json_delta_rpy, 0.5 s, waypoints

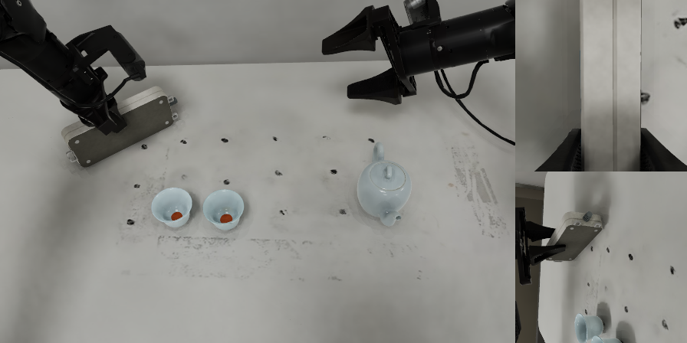R 512 -123 147, 20 87 -45, 12 -48 -87, 100. L 510 223 62, 18 -26 -95, -83 -56 1, 28. Camera 68 1 533, 58 0 -82, -2 -100 -1

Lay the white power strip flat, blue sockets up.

{"right": {"position": {"x": 0.0, "y": 0.0, "z": 0.1}}, "left": {"position": {"x": 22.2, "y": 3.7, "z": 15.8}, "rotation": {"roll": 6.0, "pitch": -9.3, "yaw": 13.9}, "grip": 0.00}}
